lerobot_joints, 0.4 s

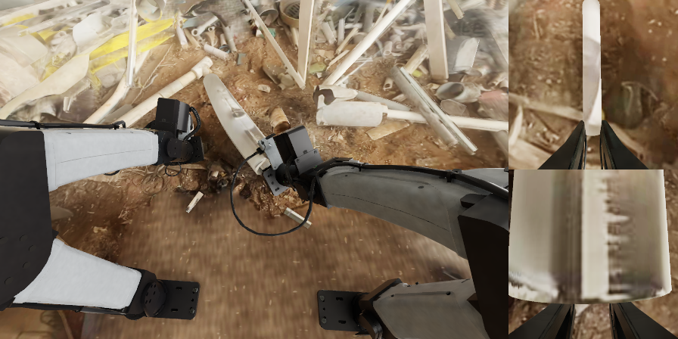R joints 31 96 42 -2 -3 -5, 313 -26 23, 44 34 -83, 61 -79 0, 33. L joints -6 98 46 -10 -8 -15, 370 218 18, 48 10 -87, 20 -98 0, 15. Camera 54 2 544, 45 4 -89, 5 -100 -1
{"right_j1.pos": 31.3, "right_j2.pos": 95.9, "right_j3.pos": 41.5, "right_j4.pos": -1.9, "right_j5.pos": -3.5, "right_j6.pos": -4.9, "right_grip.pos": 33, "left_j1.pos": -5.6, "left_j2.pos": 98.2, "left_j3.pos": 46.3, "left_j4.pos": -9.9, "left_j5.pos": -8.3, "left_j6.pos": -15.3, "left_grip.pos": 16}

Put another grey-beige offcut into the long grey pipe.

{"right_j1.pos": 20.0, "right_j2.pos": 83.3, "right_j3.pos": 40.2, "right_j4.pos": -15.4, "right_j5.pos": -12.0, "right_j6.pos": -19.6, "right_grip.pos": 33, "left_j1.pos": -20.0, "left_j2.pos": 86.7, "left_j3.pos": 48.3, "left_j4.pos": -26.8, "left_j5.pos": -16.7, "left_j6.pos": -32.6, "left_grip.pos": 0}
